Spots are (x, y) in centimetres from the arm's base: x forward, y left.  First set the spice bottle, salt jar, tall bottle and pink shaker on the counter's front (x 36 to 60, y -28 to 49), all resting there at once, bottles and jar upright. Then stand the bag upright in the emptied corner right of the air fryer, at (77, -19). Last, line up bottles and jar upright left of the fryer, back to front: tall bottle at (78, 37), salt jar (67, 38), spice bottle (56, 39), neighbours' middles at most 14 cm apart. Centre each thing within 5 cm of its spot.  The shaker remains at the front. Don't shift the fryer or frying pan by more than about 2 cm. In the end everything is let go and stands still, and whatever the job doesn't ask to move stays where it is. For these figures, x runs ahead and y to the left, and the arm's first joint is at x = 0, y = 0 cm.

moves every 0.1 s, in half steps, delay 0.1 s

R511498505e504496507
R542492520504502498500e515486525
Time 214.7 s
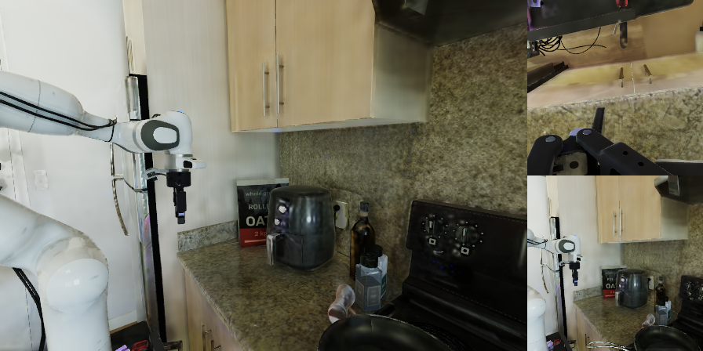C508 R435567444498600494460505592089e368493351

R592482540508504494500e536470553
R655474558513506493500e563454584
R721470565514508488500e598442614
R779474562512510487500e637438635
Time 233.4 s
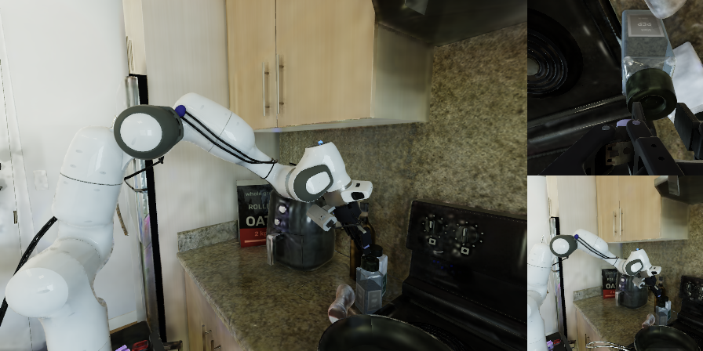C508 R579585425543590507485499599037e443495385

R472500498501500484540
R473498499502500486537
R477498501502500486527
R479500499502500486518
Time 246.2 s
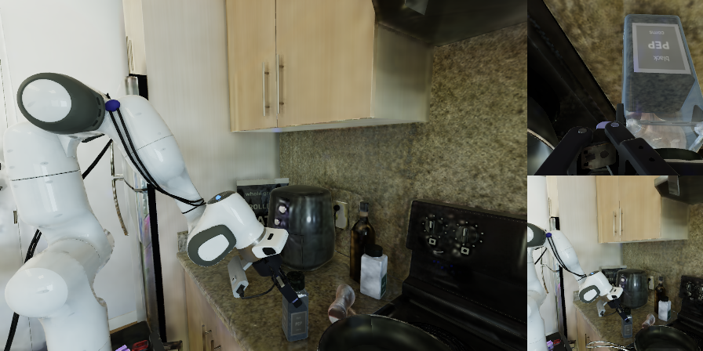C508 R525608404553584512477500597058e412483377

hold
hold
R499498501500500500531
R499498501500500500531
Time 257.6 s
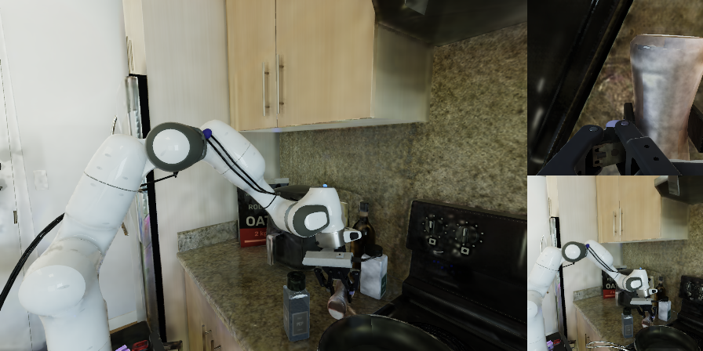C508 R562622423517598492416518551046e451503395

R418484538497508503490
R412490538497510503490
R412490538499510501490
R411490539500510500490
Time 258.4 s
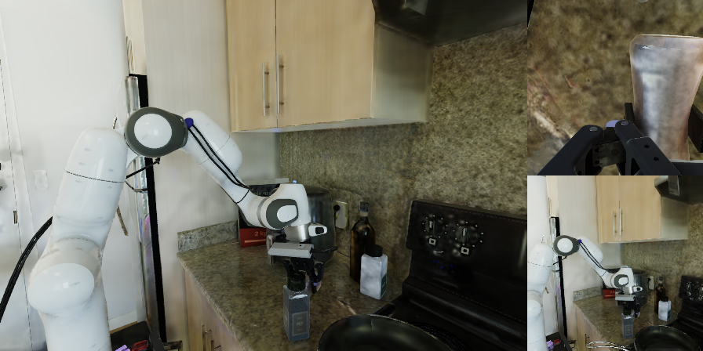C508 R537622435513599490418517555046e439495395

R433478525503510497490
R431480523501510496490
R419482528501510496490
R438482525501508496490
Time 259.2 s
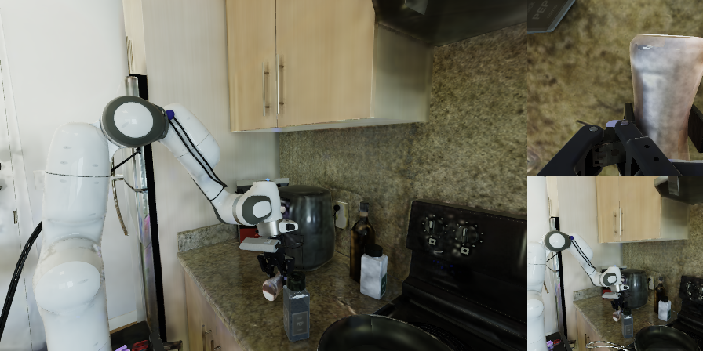C508 R515622442513599489421517559046e428489393

R436484525501508496490
R431482526503510497490
R422484528503512497490
R441484524503510497490
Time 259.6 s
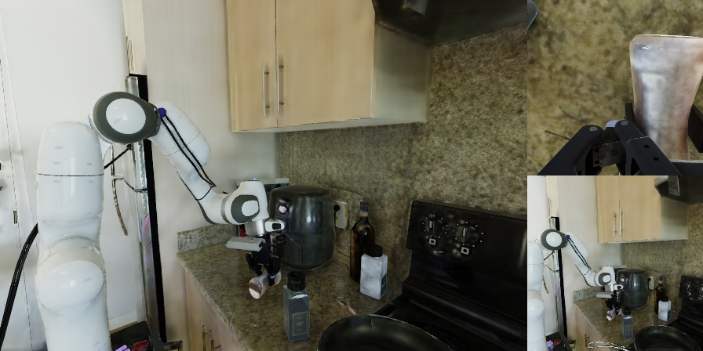C508 R504622445513599489423517561046e423487392

R437480526501508496490
R434476526501510496490
R422474531500510497490
R441476524500508497490
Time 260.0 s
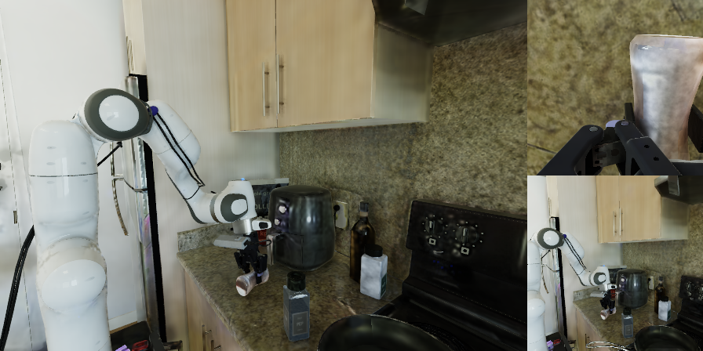C508 R493622449513599489425517563046e418486390

R438476522500508497490
R440478517499510499490
R445480514499510499490
R454494514499510499490
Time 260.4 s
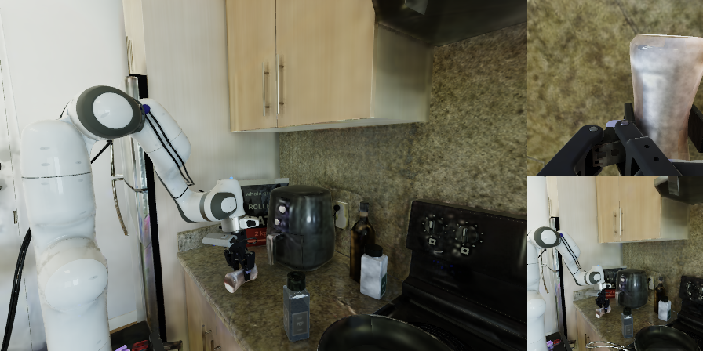C508 R483622453513599489426517565046e414485389

R465504511499508499490
R475508509499508499490
R489512509500506500490
R498512511
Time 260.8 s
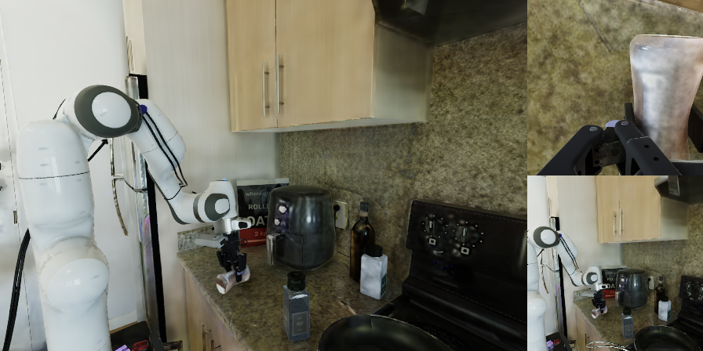C508 R477623453513598488427517566046e413484389

R505514513
R508516515
R508518515
R510518515
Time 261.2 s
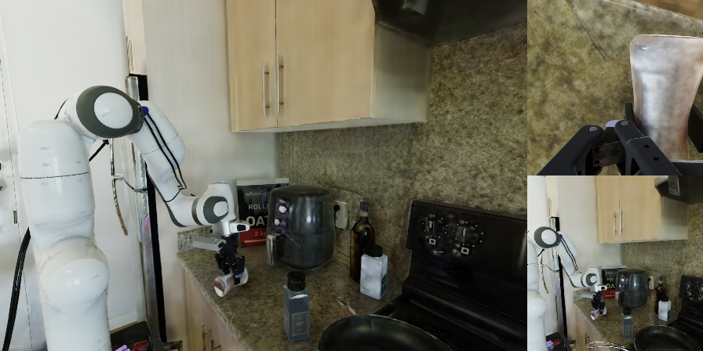C508 R476626453512599488427517566046e413485389

R510516515
R512508514
R512504514500506497490
R513498515500506497490
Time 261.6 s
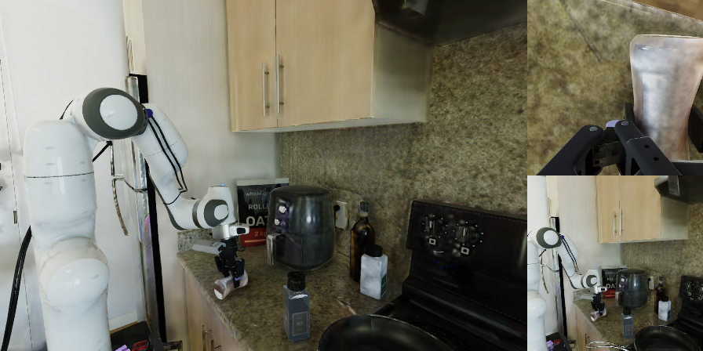C508 R475628453512599488427517566046e415485391

R512498514
R512498514
R512498514
R512498514
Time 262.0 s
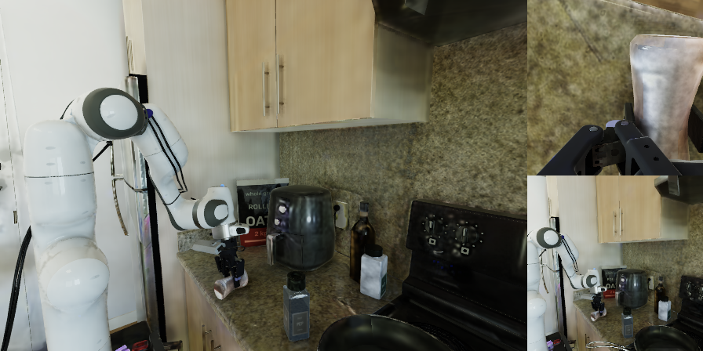C508 R476628453513598488428518567046e415485391

R510498512
R507500510
R504500504
hold
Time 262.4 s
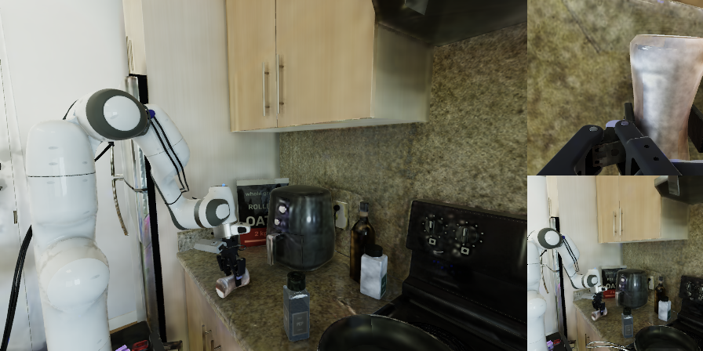C508 R477628455513598488429518568046e416486392

hold
R498498496
R498498496
R498498496
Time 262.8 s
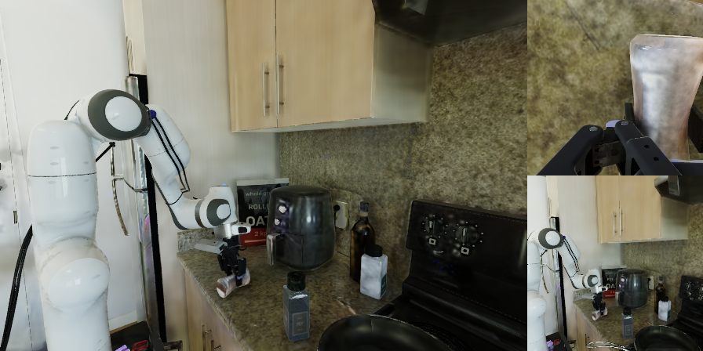C508 R477628455513598488429518568046e416486392

R498498496
R498498496
R498498496
hold
R499498499500500500540
R499496499500498500540
R499496499500498500540
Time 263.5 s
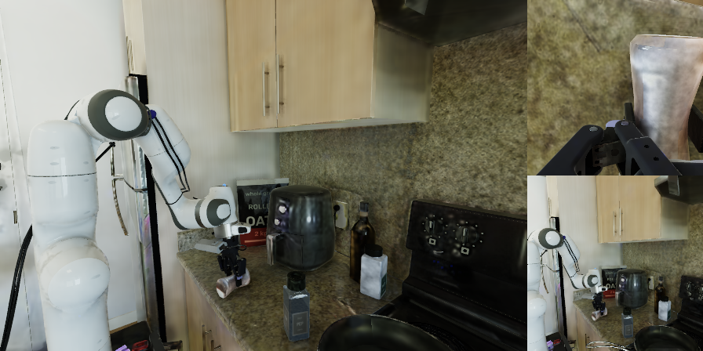C508 R477628455513598488429518568051e416486392

R499496499500500500534
R497470500500500500524
R494444503500500500515
R510428504503500500505
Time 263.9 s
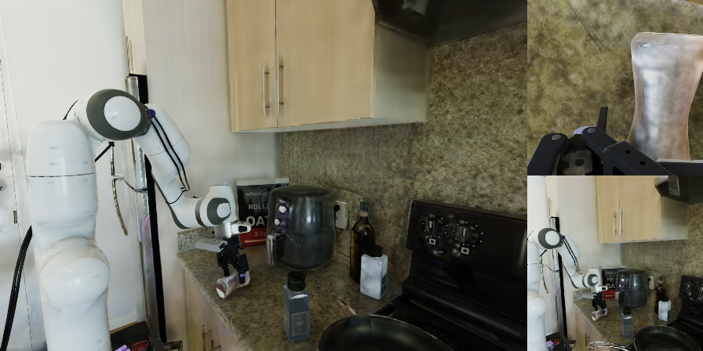C508 R478626455514598487429519568086e415485391

R524424504506500500500
R548440499509500503500
R568458492510500501500
R579474489509500503500
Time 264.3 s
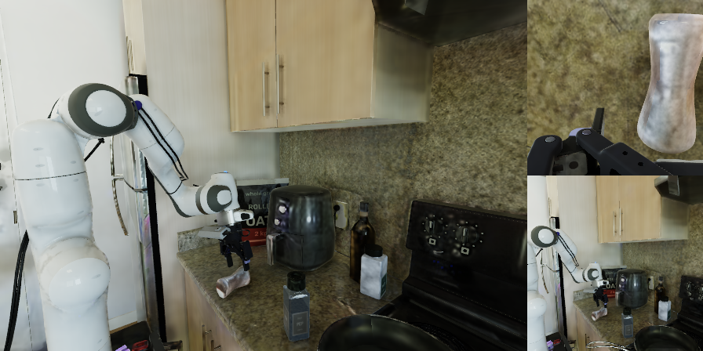C508 R483615455516598489429519568089e411484387

R586486487509502503500
R589492493511502502500
R593496497511502502500
R574504503510500504500
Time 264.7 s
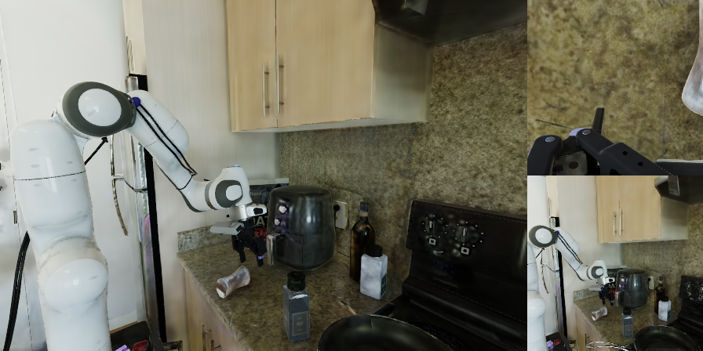C508 R495610452518598492430518569089e413484385

R577506506511500502500
R582504509511500502500
R595500507513500501500
R582502509511500500500
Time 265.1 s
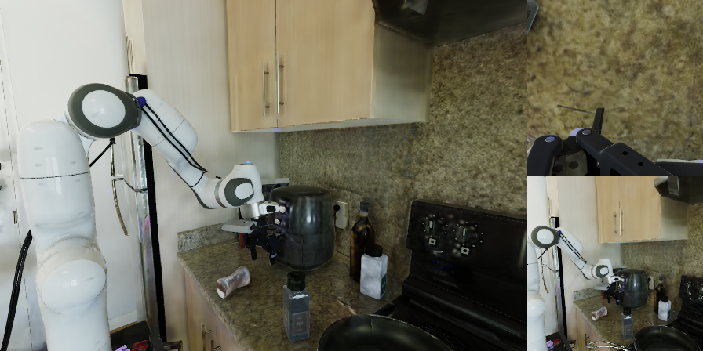C508 R506607450517598494431516570089e416485387

R585500509511500500500
R588498509513500498500
R596494508514500500500
R582498509513500498500
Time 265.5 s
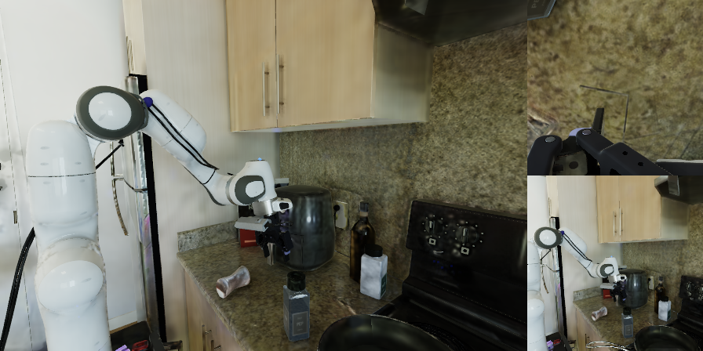C508 R517604449518598497431515571089e420486388

R587498507513500498500
R589496507513500498500
R601492507513498498500
R585498506511498500500
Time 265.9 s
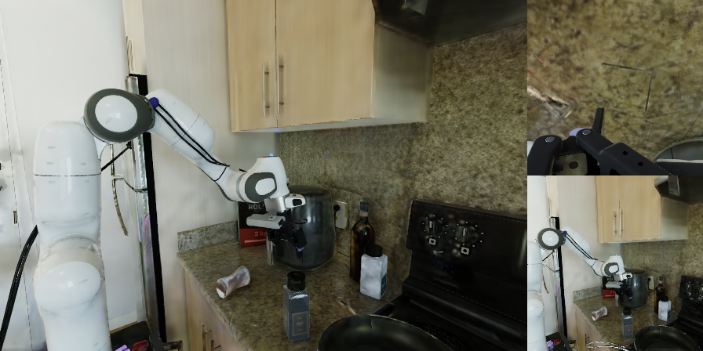C508 R528600448520598501431513572089e424487389

R589500504511500500500
R592500504511500500500
R602496503511500500500
R585500503510500501500
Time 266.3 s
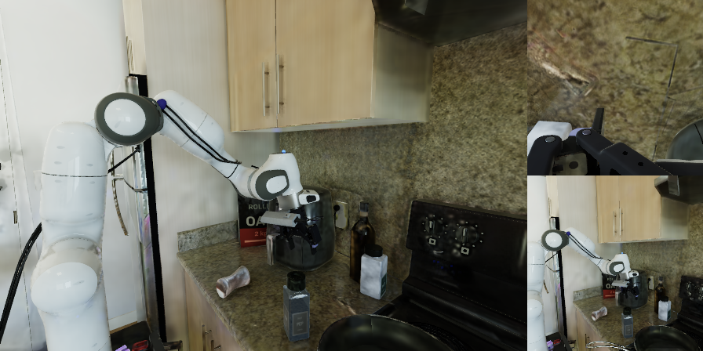C508 R539597447522597505431512572089e428489391

R586500502510500501500
R589500502510500501500
R600496501511500500500
R585502500510500501500
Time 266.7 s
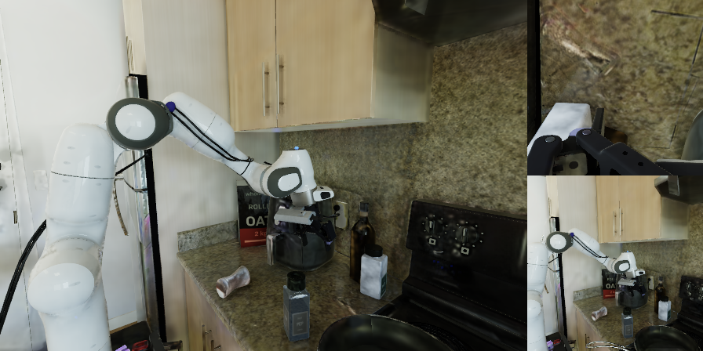C508 R551593446524597508432510572089e434491392

R591502500510500501500
R593502500511500502500
R603496501513498501500
R588502503511498500500
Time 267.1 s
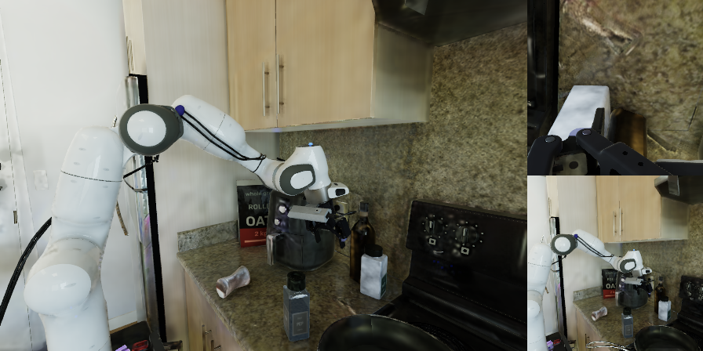C508 R562590445525596511432509573089e440495393

R592502504513498501500
R595502504513498501500
R601498504514498502500
R589502504513500501500
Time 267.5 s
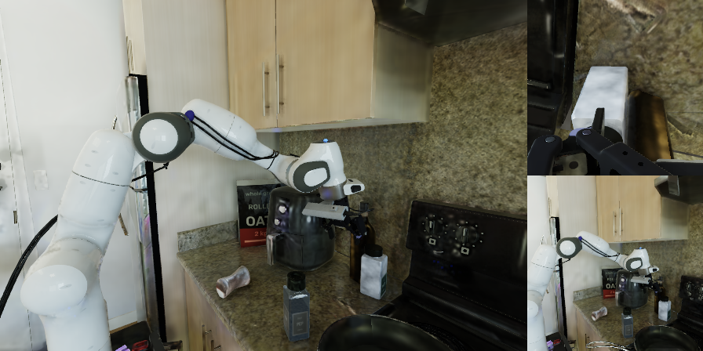C508 R573586443526596514432507573089e446499394

R585504506513498501500
R575508508513498501500
R568508509513498501500
R561510508513498501500
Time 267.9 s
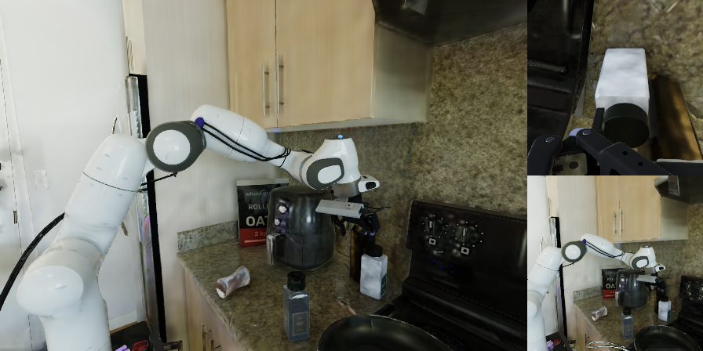C508 R582583443526595517432506573089e452504394

R554512507511498502500
R548514507511498502500
R544514506511498502500
R541516506511498502500
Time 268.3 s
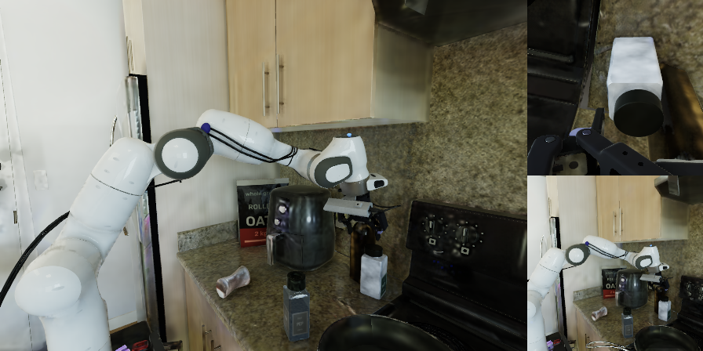C508 R587582442526595519432504573089e456508395

R540516504510500501500
R540516504510500501500
R533518506510500501500
R527518506510498501500
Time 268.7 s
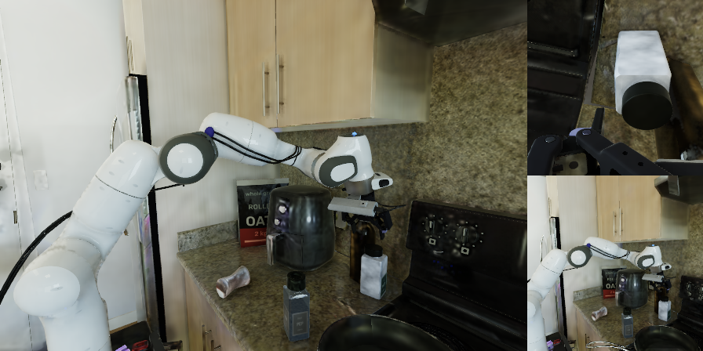C508 R590581442526595519432504573089e459510395

R523520505510498501500
R520520505510498501500
R519520504510500501500
R516520504509500503500
